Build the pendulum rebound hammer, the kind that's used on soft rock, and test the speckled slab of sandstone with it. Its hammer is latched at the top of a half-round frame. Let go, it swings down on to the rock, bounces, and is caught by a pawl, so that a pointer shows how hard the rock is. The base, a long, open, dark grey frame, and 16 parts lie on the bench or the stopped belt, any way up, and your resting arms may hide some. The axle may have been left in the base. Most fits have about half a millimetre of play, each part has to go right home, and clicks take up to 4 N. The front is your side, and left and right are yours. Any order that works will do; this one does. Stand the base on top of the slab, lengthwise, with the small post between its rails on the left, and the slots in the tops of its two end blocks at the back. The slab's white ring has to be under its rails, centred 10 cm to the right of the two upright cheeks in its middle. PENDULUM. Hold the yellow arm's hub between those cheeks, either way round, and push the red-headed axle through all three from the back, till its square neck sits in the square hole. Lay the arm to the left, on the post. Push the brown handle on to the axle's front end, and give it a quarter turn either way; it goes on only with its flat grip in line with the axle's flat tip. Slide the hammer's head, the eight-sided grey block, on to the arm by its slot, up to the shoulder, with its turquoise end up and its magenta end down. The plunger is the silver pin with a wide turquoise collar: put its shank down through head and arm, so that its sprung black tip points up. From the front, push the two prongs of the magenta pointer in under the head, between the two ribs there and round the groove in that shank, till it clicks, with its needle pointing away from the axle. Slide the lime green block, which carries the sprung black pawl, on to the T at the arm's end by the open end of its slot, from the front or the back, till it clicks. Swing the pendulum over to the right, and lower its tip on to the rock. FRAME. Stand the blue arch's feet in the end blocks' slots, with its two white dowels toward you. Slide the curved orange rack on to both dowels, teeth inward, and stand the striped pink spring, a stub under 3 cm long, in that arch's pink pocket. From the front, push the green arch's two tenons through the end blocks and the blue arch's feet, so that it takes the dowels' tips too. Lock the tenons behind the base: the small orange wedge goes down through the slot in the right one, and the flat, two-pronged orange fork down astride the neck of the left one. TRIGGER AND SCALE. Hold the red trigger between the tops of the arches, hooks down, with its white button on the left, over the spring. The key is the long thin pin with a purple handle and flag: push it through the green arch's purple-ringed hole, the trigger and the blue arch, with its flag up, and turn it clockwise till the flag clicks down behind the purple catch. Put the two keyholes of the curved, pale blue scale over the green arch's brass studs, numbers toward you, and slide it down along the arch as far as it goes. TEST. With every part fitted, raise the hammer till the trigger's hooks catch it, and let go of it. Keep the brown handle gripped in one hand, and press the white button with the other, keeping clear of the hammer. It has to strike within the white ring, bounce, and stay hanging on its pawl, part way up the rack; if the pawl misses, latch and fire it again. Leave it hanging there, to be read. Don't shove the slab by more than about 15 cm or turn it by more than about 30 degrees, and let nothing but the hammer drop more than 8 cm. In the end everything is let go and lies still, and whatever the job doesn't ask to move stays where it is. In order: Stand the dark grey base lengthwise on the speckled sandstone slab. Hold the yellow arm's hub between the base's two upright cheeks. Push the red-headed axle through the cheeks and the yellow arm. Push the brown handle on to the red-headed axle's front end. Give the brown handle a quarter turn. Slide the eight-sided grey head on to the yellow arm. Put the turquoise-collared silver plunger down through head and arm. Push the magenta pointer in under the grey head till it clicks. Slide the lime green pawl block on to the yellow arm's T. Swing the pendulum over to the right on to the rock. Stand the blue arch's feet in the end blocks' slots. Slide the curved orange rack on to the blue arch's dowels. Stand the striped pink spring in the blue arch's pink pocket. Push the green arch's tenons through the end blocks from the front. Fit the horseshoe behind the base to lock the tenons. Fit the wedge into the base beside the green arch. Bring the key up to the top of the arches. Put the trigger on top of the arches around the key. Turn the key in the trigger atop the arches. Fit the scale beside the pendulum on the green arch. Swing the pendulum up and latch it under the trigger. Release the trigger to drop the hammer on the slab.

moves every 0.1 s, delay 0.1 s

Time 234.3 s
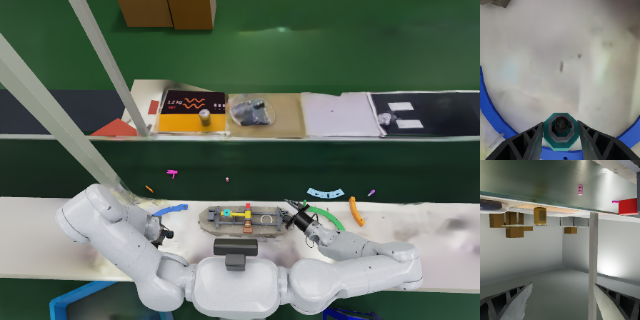C557 R538786381432514572427499431045e611713300 L412789345498598519498519402026e409649316

L512496506501500497490
L512495506501499497490e495499493
L514495505500499496490e495500493
L515495506500499496490
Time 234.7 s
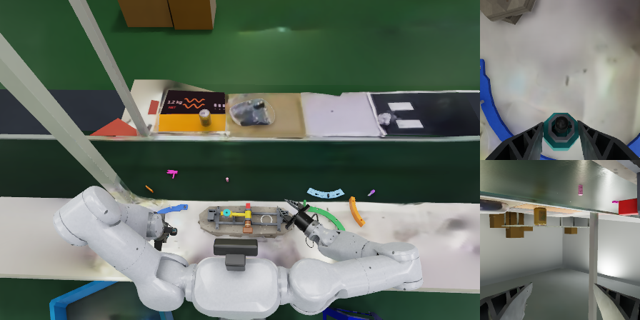C557 R538786381432514572427499431045e611713300 L417787347503598519500519402026e409649314

L514495507500499496490
L514495507501499497490
L514496507501499497490
L513496505500499497490
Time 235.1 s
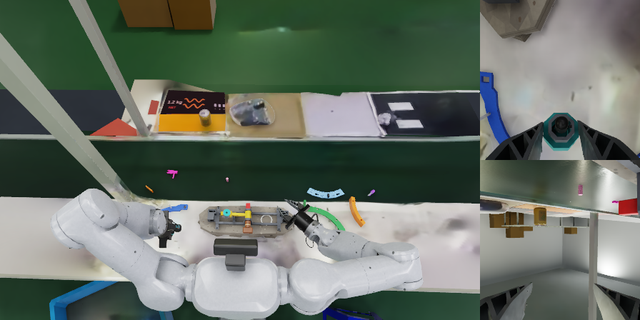C557 R538786381432514572427499431045e611713300 L422786349507598520502520402026e408648313

L512496505500499497490
Re501503495 L513496507500499496490
Re501503495 L514496506500499496490
L514495507501499496490
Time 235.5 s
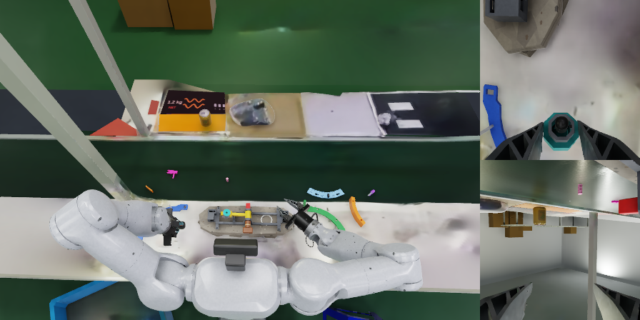C557 R538786381432514572428499431045e611713299 L427784351511597519505519402026e408648312

L514495506500499497490
R500498501 L514495506500499496490
L513495507500499496490e493503496
L512496506500499497490e493504497
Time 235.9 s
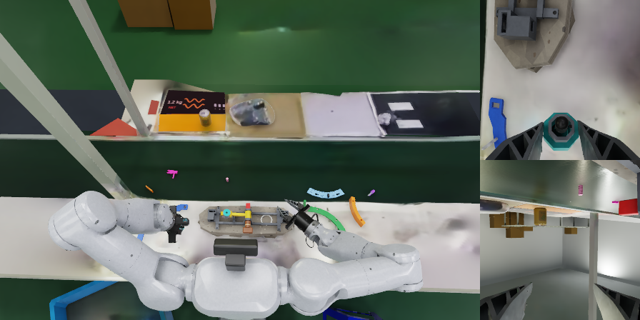C557 R538786381432514572427499431045e611713299 L433782353516597519507518402026e407649312

L512496506501499497490
L513496506500499497490
L514495506500499497490
L514495506500499496490
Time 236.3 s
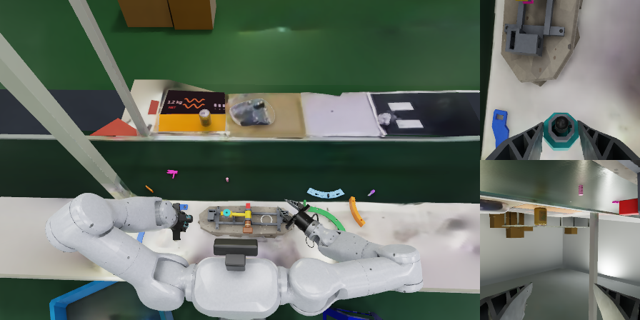C557 R538786381432514572427499431045e611713298 L438781355520596520509518402026e405650311

L514496505500499496490
L514496506500499496490
L513496506499499497490
L511496505500499497490
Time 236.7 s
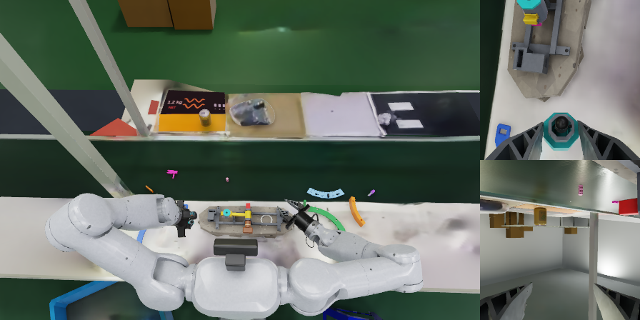C557 R538786381432514572427499431045e611713298 L443779357524595520512517402026e404651311

L512496505500499497490
L513496505500499497490
L514496506500499497490
L514496506499499496490e493506502
